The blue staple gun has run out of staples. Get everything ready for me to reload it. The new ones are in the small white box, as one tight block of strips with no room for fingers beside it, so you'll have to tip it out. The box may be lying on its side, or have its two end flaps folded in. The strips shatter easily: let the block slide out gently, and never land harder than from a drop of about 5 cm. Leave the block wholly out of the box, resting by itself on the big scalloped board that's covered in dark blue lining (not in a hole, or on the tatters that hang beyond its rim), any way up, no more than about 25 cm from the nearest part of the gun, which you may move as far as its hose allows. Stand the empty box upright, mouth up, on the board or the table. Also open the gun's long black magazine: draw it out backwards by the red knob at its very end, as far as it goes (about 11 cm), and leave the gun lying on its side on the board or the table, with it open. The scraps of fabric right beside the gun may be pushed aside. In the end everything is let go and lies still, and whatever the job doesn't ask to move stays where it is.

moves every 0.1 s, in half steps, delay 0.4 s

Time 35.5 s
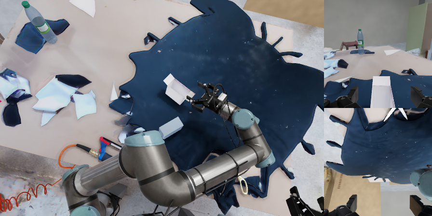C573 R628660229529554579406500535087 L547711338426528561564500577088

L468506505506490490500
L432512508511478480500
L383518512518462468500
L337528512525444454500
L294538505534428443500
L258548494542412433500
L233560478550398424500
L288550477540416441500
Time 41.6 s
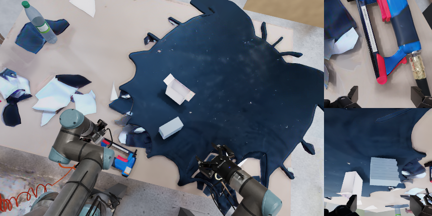C573 R553708266451564560422499437087 L432751284506600494435500424088

R336578419499462496500
R343576411499462496500
R355570411499464496500
R380558419499470496500
R412544437499478498500
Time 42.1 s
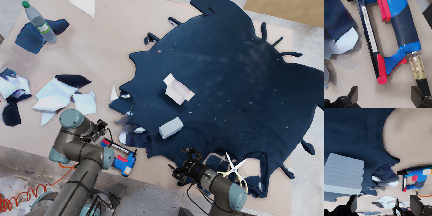C573 R524722258440565546439499421087 L432751284506600494435500424088

R445528457499486498500
R468516474500492500500
R484510486
R492506492
R497504497
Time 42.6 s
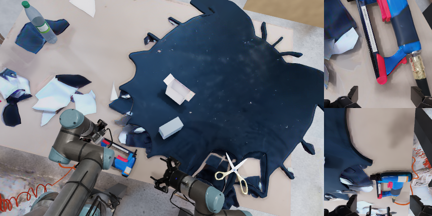C573 R504731246434567535454500411087 L432751284506600494435500424088

hold
hold
hold
hold
hold
